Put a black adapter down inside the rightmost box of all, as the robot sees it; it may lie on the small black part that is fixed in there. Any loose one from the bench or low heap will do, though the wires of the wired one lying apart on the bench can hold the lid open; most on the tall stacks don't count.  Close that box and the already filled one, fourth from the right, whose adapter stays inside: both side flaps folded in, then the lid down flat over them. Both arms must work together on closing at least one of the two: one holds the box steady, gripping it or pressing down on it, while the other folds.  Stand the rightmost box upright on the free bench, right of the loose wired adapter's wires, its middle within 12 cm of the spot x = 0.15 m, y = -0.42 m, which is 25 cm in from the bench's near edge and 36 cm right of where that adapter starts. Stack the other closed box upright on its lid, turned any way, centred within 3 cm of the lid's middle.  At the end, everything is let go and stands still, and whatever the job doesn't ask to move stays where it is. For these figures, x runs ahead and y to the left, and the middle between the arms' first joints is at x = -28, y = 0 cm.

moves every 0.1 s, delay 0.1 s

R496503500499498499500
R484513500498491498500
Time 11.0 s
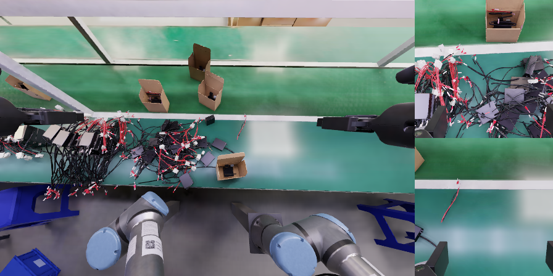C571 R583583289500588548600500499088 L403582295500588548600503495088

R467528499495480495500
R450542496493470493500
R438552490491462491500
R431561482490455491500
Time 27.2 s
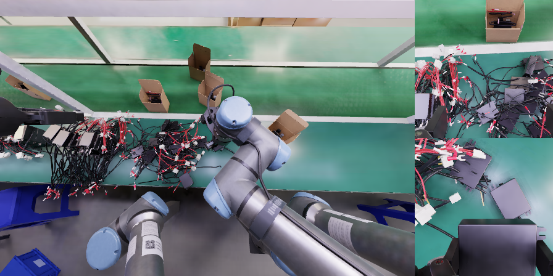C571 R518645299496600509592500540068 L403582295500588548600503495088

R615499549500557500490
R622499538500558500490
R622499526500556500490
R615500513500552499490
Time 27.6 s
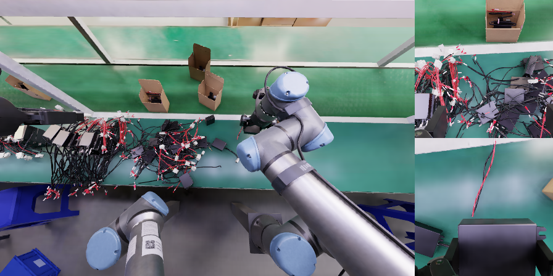C571 R561645313503600509595500469068 L403582295500588548600503495088

R600500504501545499490
R578500497501535500490
R549500497501521500490
R522500499500509500490
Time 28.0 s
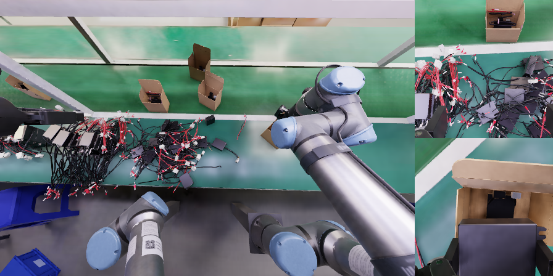C571 R592645314507599507570500428068 L403582295500588548600503495088

R505500501
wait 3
R500506501
R499512502
R499514502
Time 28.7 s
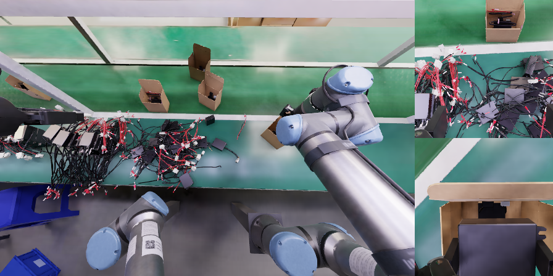C571 R593646314508599507569500427068 L403582295500588548600503495088

R499515502
R499515503
R499517503
R499511502
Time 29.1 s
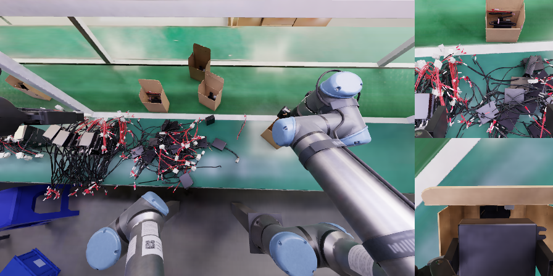C571 R593652315508599507569500427068 L403582295500588548600503495088

R496509504
R493508507
R489507510
R489504512
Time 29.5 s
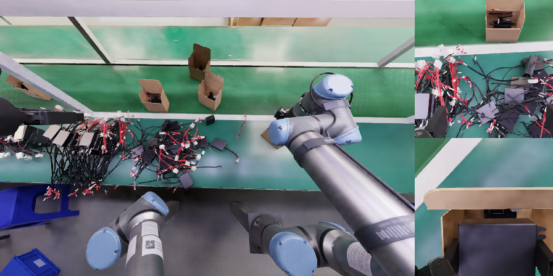C571 R590655318508599507569500427068 L403582295500588548600503495088

R489502511
R498501502
R506500494
R511500488
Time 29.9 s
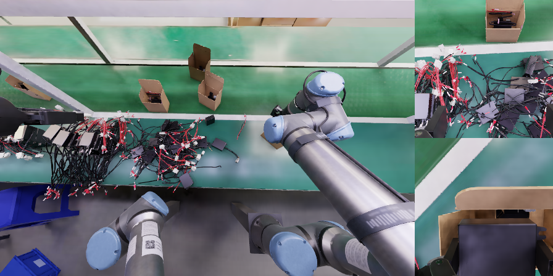C571 R590655319508599507569500427068 L403582295500588548600503495088

R511500488
R511500487
R510499489
R509500489
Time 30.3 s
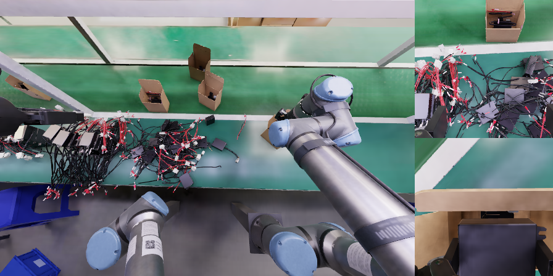C571 R594655315508599507569500427068 L403582295500588548600503495088

R509500489
R511501487
R511500487
R511500487
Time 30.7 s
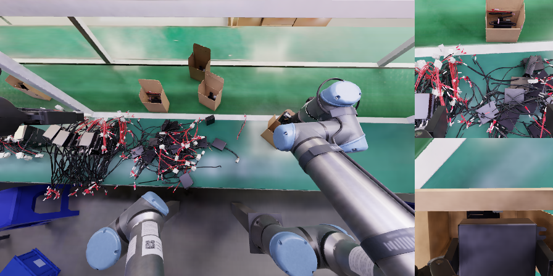C571 R598655310508599507569500427068 L403582295500588548600503495088

R510500488
R502501497
R494502506
R488503512
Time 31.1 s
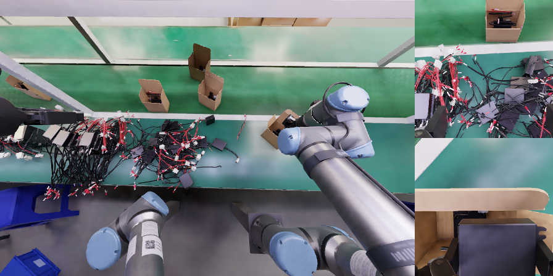C571 R598656309508599507569500427068 L403582295500588548600503495088

R490503510
R492506508
R492508508
R492510509
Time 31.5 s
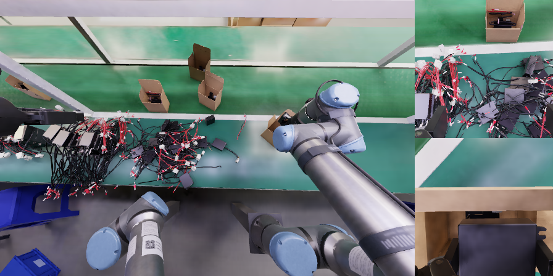C571 R596658312508599507569500427068 L403582295500588548600503495088

R494512507
R496515504
R498517501
R499518500
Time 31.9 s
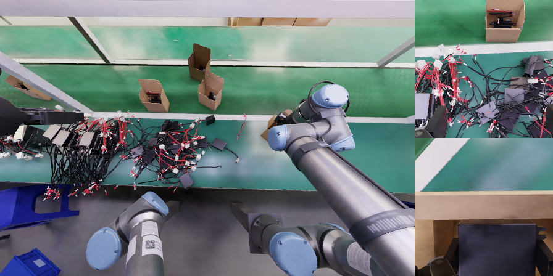C571 R594662314508599507569500427068 L403582295500588548600503495088

R500517500
R500517499
R500513499
R500510499
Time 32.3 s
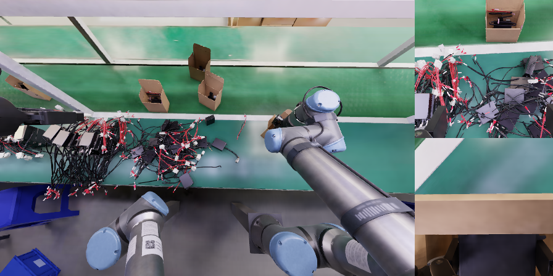C571 R594668314508599507569500427068 L403582295500588548600503495088

R500506499
R500505499
R500503499500500500514
R500502499500500500505
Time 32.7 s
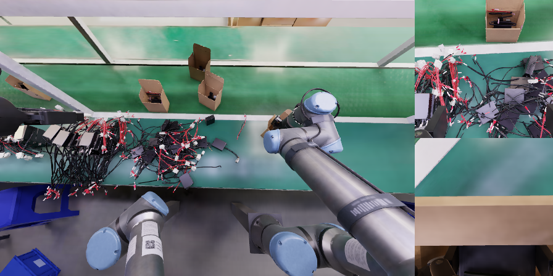C571 R594669314508599507569500427068 L403582295500588548600503495088

R500501499500500500505
hold
hold
hold
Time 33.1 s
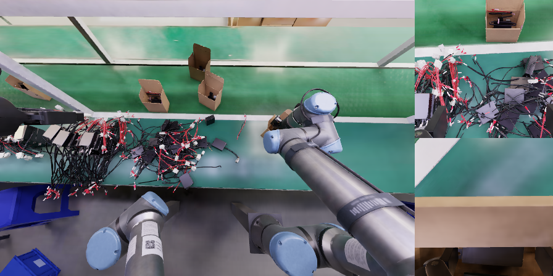C571 R594670314508599507569500427072 L403582295500588548600503495088

hold
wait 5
R500479500500500500488
R500459500500500500488
R507447493500500500488
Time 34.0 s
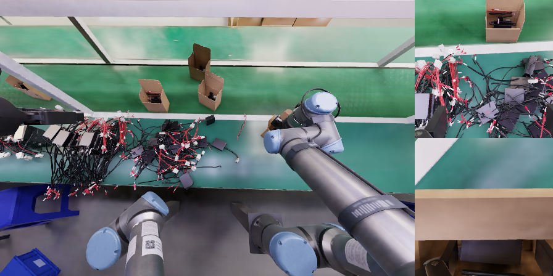C571 R594663314508599507569500427061 L403582295500588548600503495088

R515454485
R521461479
R520464479
R512478487
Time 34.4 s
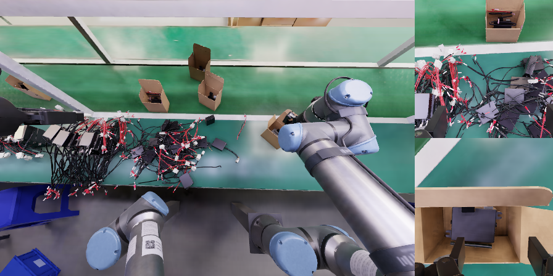C571 R600649307508599507569499427060 L403582295500588548600503495088

R505490495
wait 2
R503502497
R507506493
R510509490
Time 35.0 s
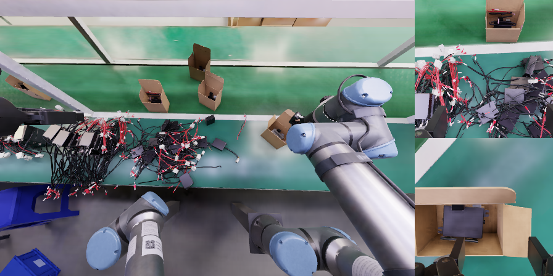C571 R603647305508599507569500427060 L403582295500588548600503495088

R508507491
R504510495
R501513497
R501517499
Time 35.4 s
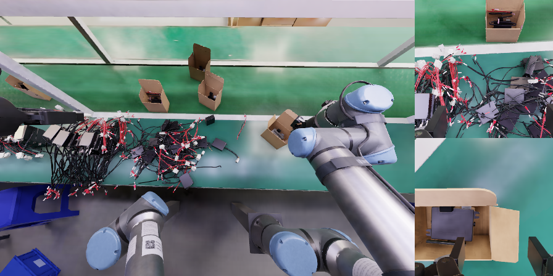C571 R605650303508599507569500427060 L403582295500588548600503495088

R501517498
R501518498
R500518498
R500518498
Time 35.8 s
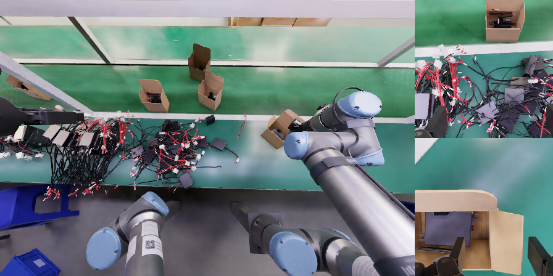C571 R605657303508599507569500427060 L403582295500588548600503495088

R500513499
R499507500
R498502501
R495495504
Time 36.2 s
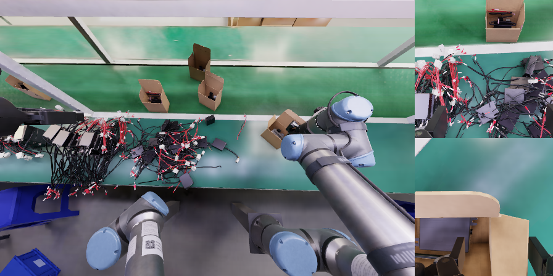C571 R605659303508599507569500427060 L403582295500588548600503495088

R491488508
R489486511
R489489511
R494495507
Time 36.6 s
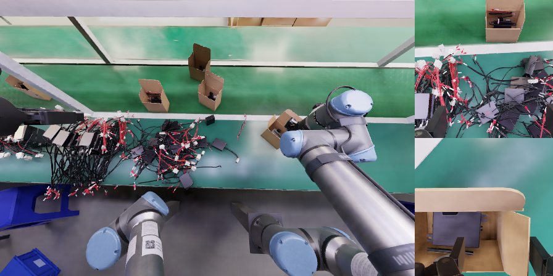C571 R601656306508599507569500427060 L403582295500588548600503495088

R493497507
R492498509
R489500512
R490504511
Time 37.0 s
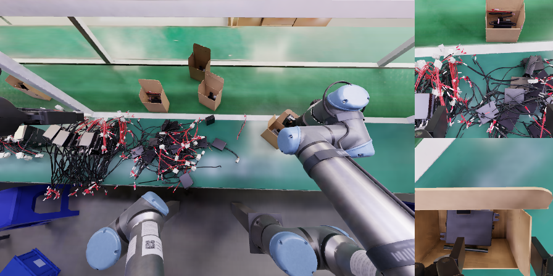C571 R598655309508599507569500427060 L403582295500588548600503495088

R491505510
R492507509
R493510508
R494512506
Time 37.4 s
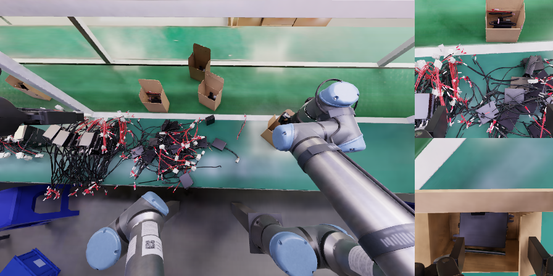C571 R595657313508599507569500427060 L403582295500588548600503495088

R496511504
R497509502
R499507500
R499506499
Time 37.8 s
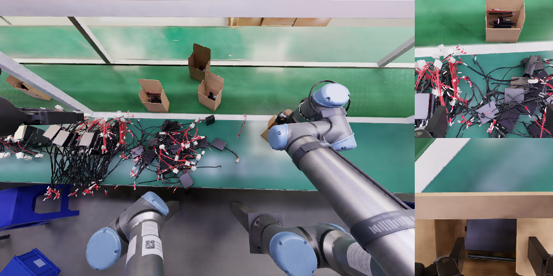C571 R594661314508599507569500427060 L403582295500588548600503495088

R500503499
R500502499
R494491506
R488481513
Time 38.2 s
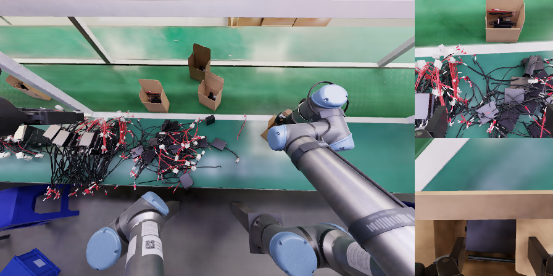C571 R594661314508599507569500427060 L403582295500588548600503495088

R483473519
R483473518
R482476519
R480479520
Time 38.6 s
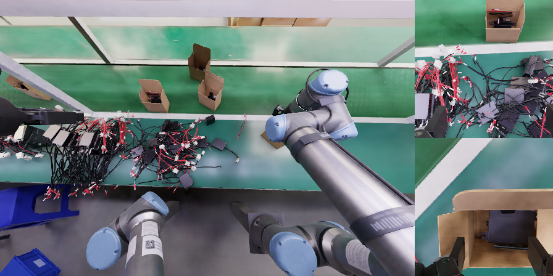C571 R587651321508599507569500427060 L403582295500588548600503495088

R487495514
R494507506
R500517500
R500517499
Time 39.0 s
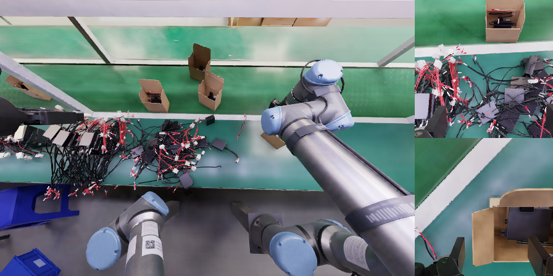C571 R584652325508599507569500427060 L403582295500588548600503495088

R500518500
R500517500
R500518500
R500513499
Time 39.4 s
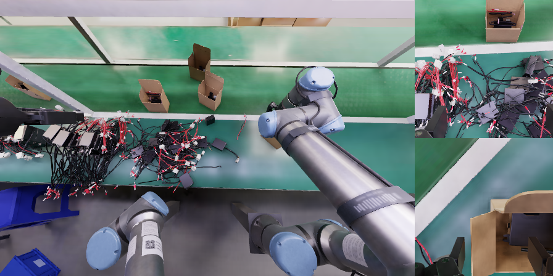C571 R584657325508599507569500427060 L403582295500588548600503495088

R500507498
R501502497
R505495493
R509489490
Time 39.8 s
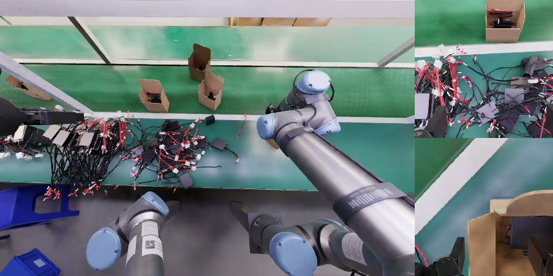C571 R584659325508599507569500427060 L403582295500588548600503495088

R512488488
R511493488
R511495487
R509496489
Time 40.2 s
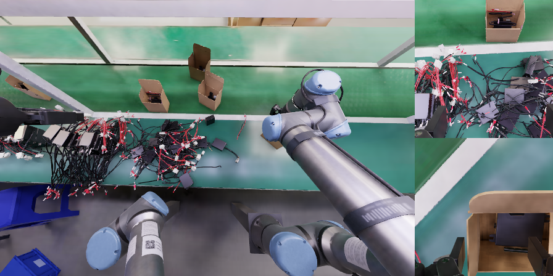C571 R588655321508599507569500427060 L403582295500588548600503495088

R509500490
R509504489
R509505489
R508507490
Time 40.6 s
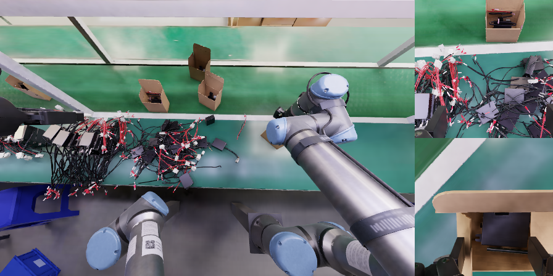C571 R592656317508599507569500427060 L403582295500588548600503495088

R507510492
R506512492
R504510495
R503509496
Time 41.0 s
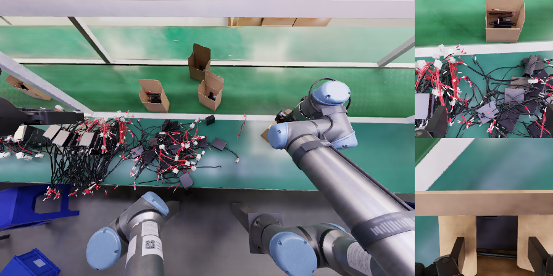C571 R594659315508599507569500427060 L403582295500588548600503495088

R501507498
R501506498
R500504499
R500502499
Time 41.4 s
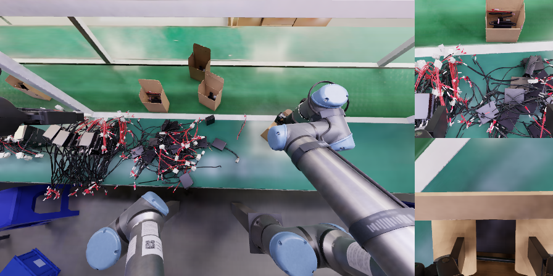C571 R594661314508599507569500427060 L403582295500588548600503495088

R500480499
R500458499
R503440504
R507440507
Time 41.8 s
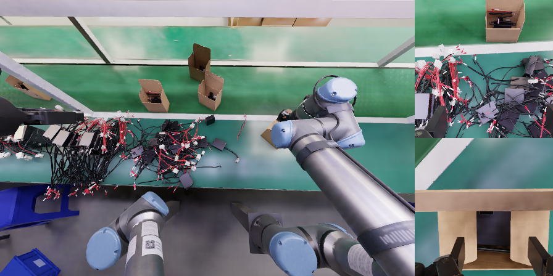C571 R594649314508599507569499427060 L403582295500588548600503495088

R506461505
R503483502
hold
hold
